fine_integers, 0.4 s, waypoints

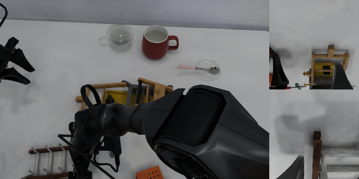R 207 147 29, -6 35 -94, -98 -17 0, 99. L 408 305 117, -2 -55 -84, 100 -3 -1, 33. Camera 8 -16 694, 54 3 -84, 5 -100 0
20746,14725,2941,-22089,18532,3974,9911,40771,30501,11696,19230,18731,-5810,3343

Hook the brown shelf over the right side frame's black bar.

20705,15524,1941,-21970,18525,4088,9978,40777,30508,11699,19293,18706,-5784,3400
